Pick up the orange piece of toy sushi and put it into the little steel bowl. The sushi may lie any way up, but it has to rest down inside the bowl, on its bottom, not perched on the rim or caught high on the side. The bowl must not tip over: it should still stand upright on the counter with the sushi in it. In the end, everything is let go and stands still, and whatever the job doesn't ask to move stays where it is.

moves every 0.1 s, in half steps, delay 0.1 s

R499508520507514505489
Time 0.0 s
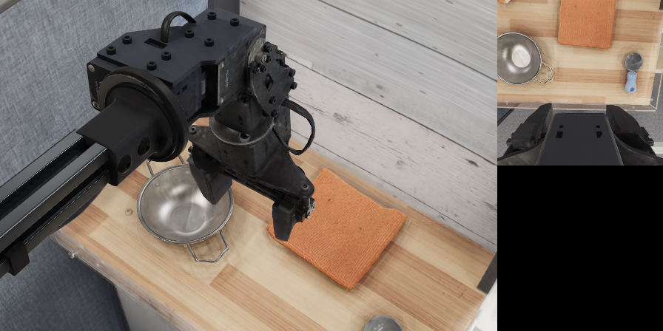C552 R502611319507600504418504557056

R501514538512528510489
R504522556514528512494
R505526566512526510500
R503522550507518507500
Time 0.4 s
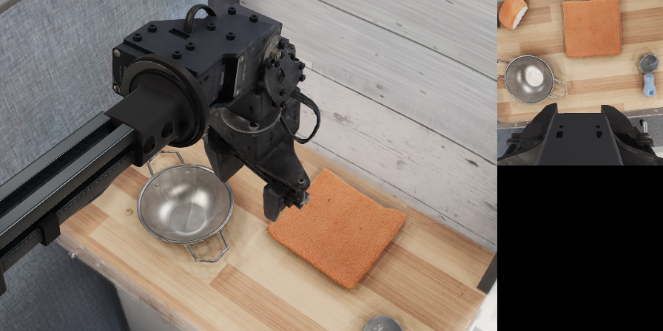C552 R503614326502599511431493572046

R499524553509518509500
R501526564514524510500
R501524552509516507500
R499526551507516507500
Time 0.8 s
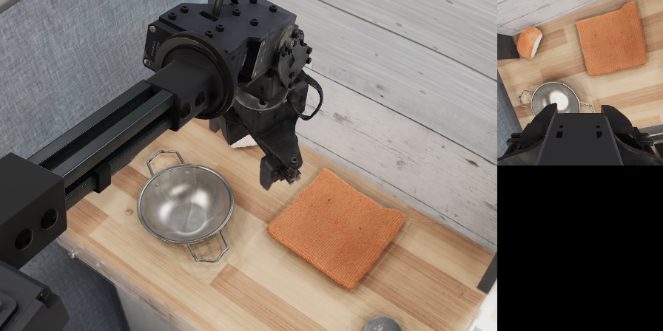C552 R503619338498598519445483581046

R498530561511524509500
R499528551509518507500
R499530549509516507500
R500534559511522509500
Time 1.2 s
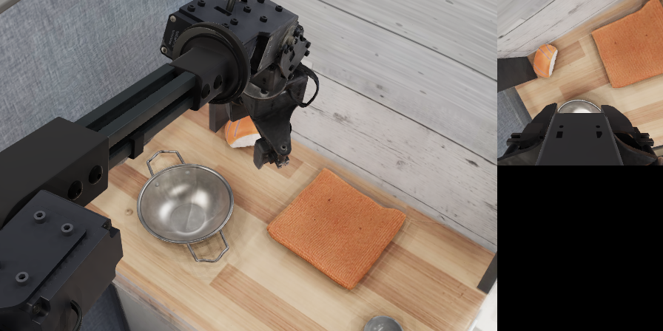C552 R503624348496596526459474588046

R499530549507518507500
R497530539507514507500
R499530538509514507500
R501530532507514505500
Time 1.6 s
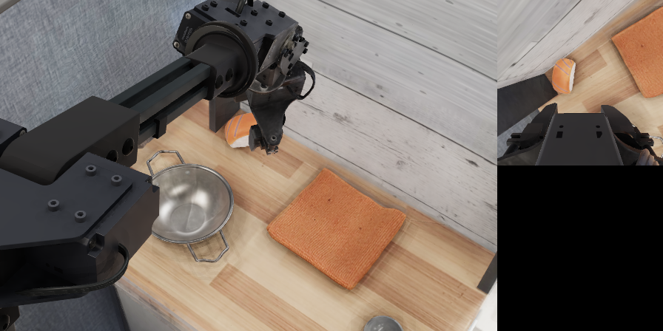C552 R503630357494594534474466590046

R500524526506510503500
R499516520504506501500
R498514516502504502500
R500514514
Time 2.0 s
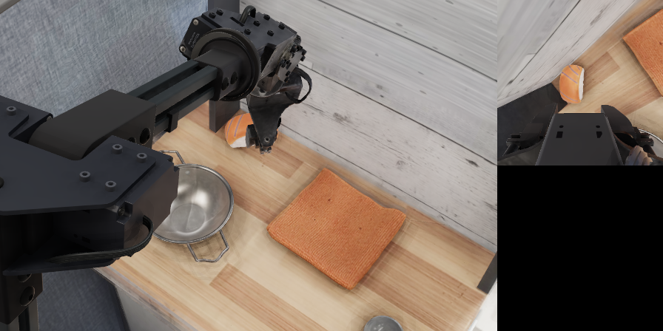C552 R502634362494593537483462591046

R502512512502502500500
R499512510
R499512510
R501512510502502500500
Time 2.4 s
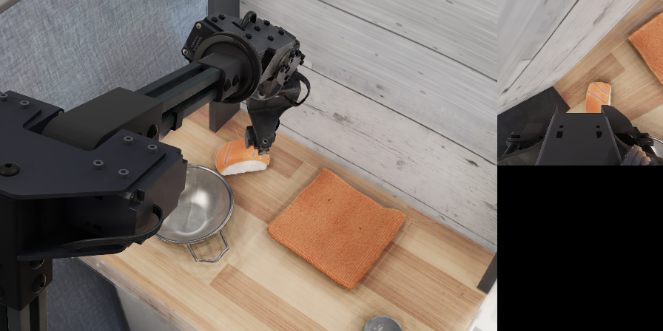C552 R502637364494592538484461591046

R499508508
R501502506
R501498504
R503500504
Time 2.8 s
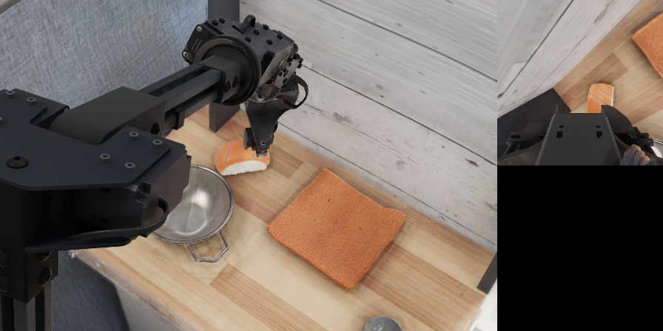C552 R502638365494592539486461591046

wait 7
R496500488487498496500
R491504477473498494500
R486514476465496495500
R487522478463496495500
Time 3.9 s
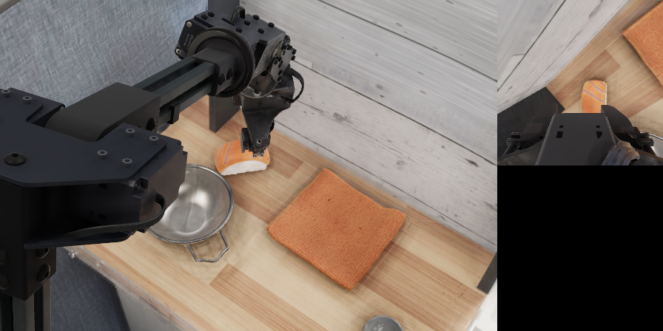C552 R501639363496596529486471595046

R494530485463498493500
R495534493467498495500
R497530496475498497500
R499524496488498498500
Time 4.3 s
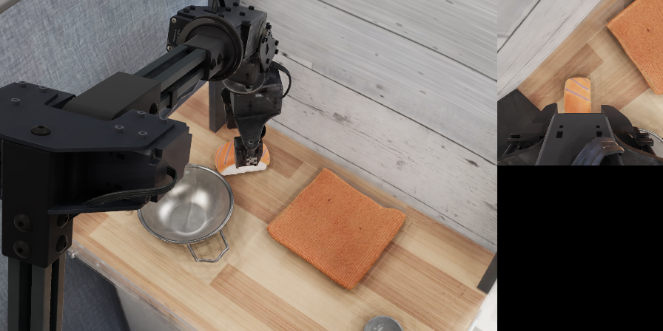C552 R500644361499600506483494598046

R499518496
R499516496
R501518496
R501514496
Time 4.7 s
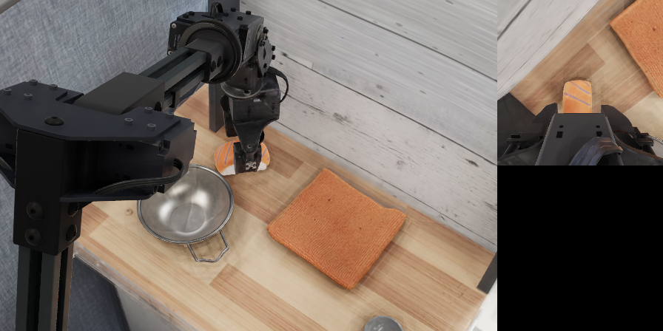C552 R500647361499600503483497598046

R499512496496500501494
R501512496498500500494
R501510496498500500488
R501506496498500500488
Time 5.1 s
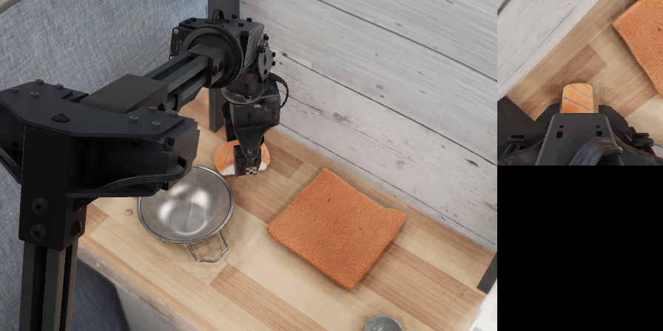C552 R500649361499600503483497598039

R501504494498500500488
R501502496498500500488
R501502496498500500488
R501502496498500500494
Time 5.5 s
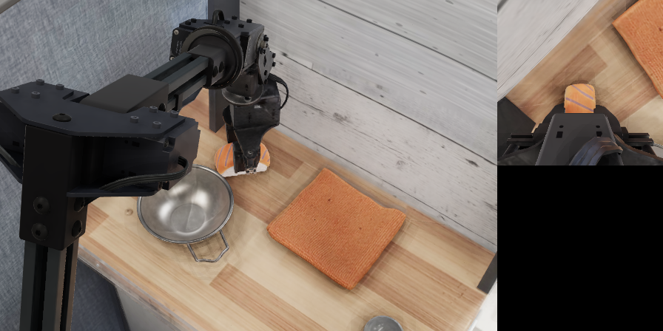C552 R500649361499600503483497598029

R501502496498500500494
R501502496498502500494
R500502498500500500504
R502484502
R503466506
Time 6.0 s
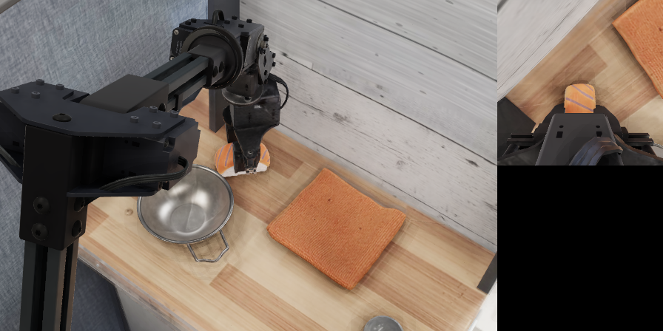C552 R500649361499600503483497598029

R503446504
R503434506
R486436486
R473446463
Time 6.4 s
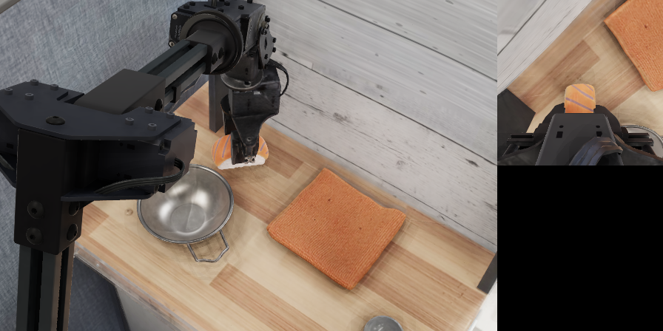C552 R499643360498600499483500598029

R471460464
R467480464
R466490462
R469492464
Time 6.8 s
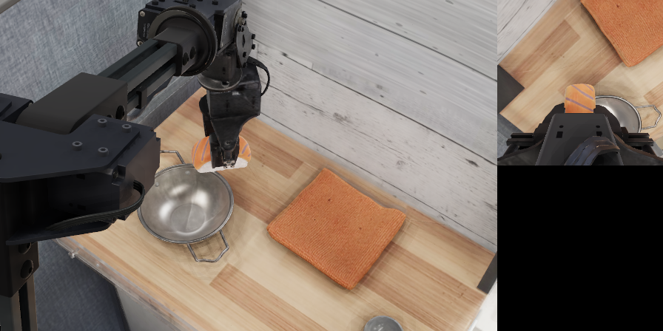C552 R494638353498600500483500599029

R474490473
R481492480
R486498486
R488502488
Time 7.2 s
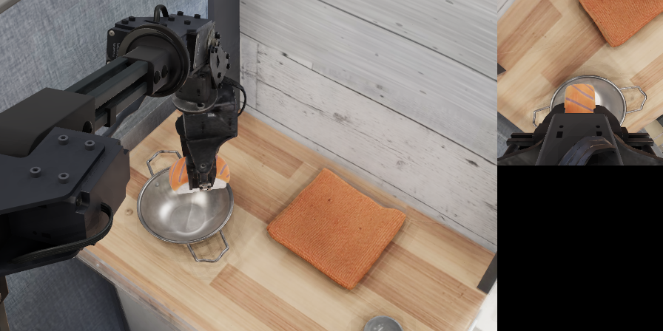C552 R489638347498600500483500598029

R488502490
R489502491
R491500491
R491502491
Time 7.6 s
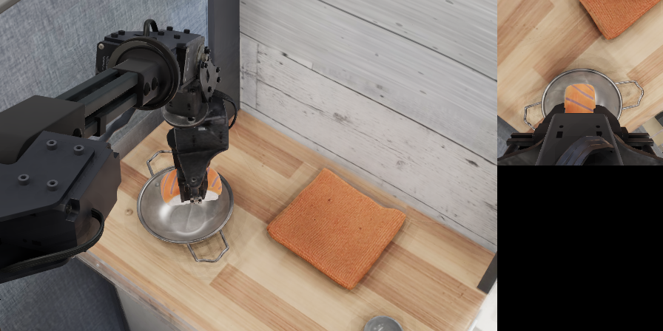C552 R487639345498600500483500598029

R491502491
R493498495
R498494500
R501492504
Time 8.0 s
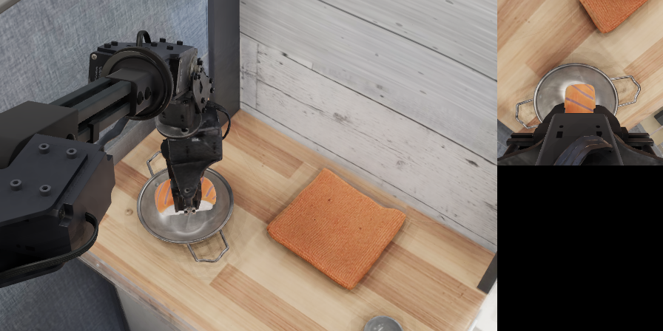C552 R486640343498600500483500598029

R498494502
R498494502
R500494502
R500496502
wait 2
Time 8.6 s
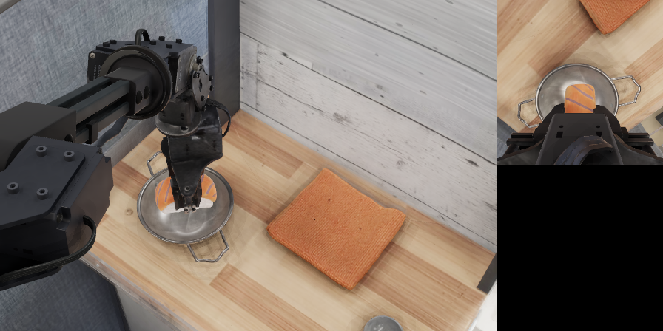C552 R486640343498600501482499598029

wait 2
R498516502
R497528505
R494532503
R496528503
R498528498
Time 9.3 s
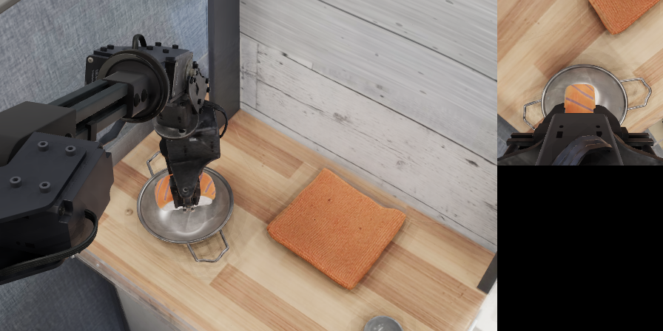C552 R486642345499600504482496598029

R498524498
R497524496
R499522496
R499522496
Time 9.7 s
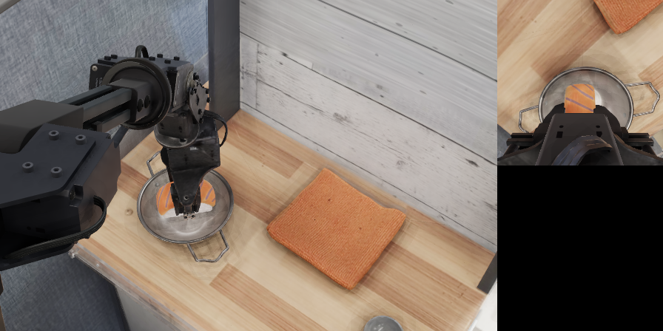C552 R486645345500600504482496598029

R499520496
R497514496496502501516
R499510496496502501516
R499508496496500501510
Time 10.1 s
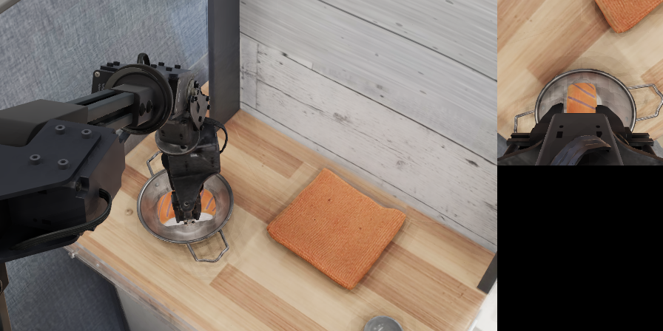C552 R486647345500600504483496599038

R499508496
R499508496
R499508496
R500506498
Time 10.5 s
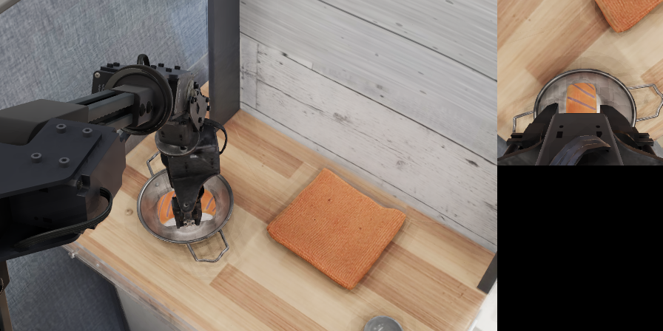C552 R486648345500600503483497599044

hold
hold
R501474506
R503450510
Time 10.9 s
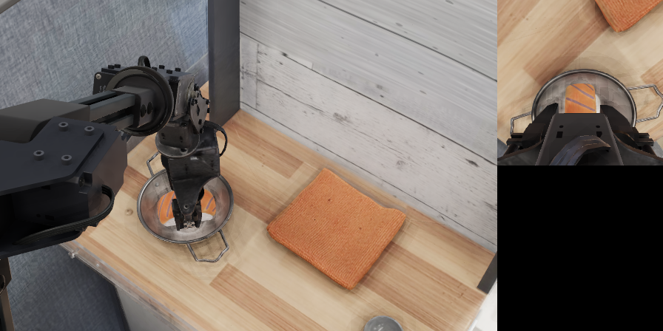C552 R485648344499600501483499599044

R503416508
R501390508
R501422508508500499500
R501470506506500499500
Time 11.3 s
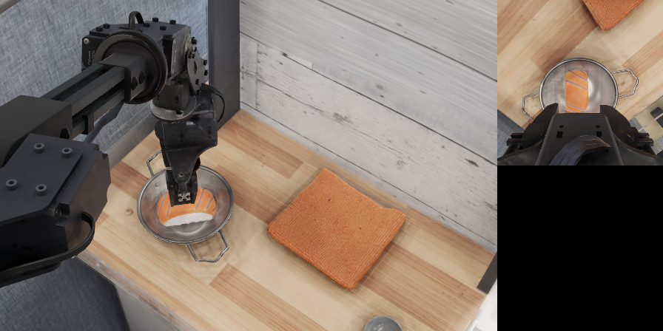C552 R485635344498600498483501599044

R500492502
R500494502
R502494502
R502494502
R502496502
R502496502
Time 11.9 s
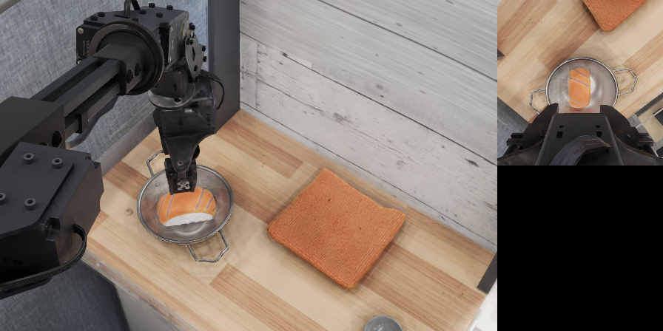C552 R485633345499600500483500599044

hold
hold
hold
hold
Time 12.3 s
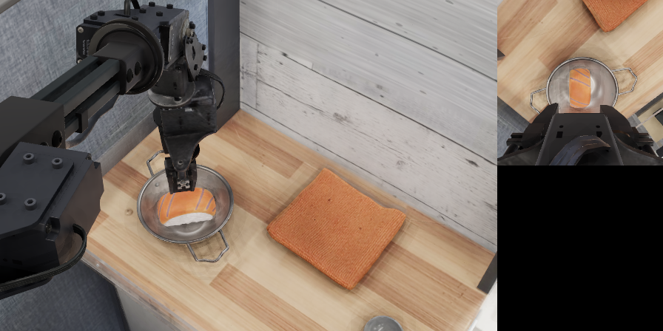C552 R485633345499600500483500599044

hold
hold
hold
hold
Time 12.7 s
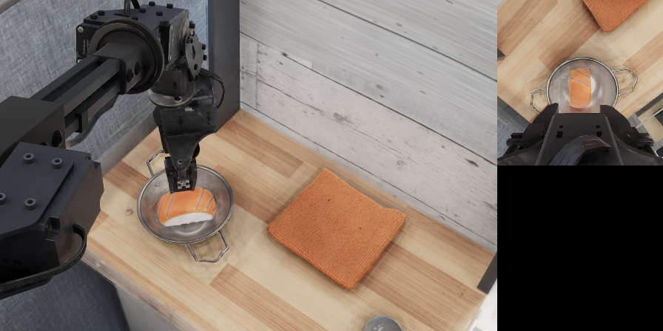C552 R485633345499600500483500599044

hold
hold
hold
hold
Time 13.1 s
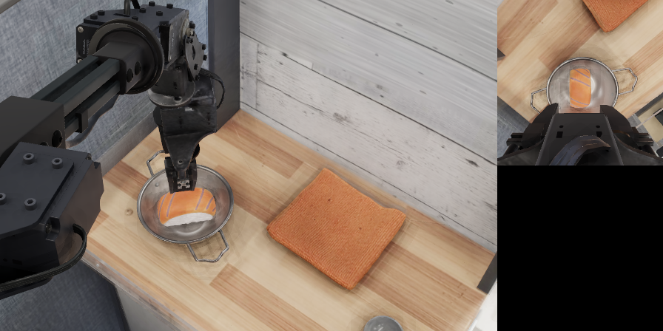C552 R485633345499600500483500599044

done
